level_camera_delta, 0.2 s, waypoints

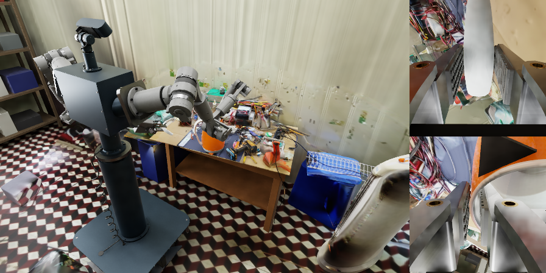R 68 702 1320, -30 85 43, -32 33 -89, 8. L -287 816 1381, 71 43 55, -54 84 4, 27. Camera 910, 0 54 84, 100 0 0

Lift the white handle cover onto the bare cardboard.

R505500499500501499492 L500509500499501500490
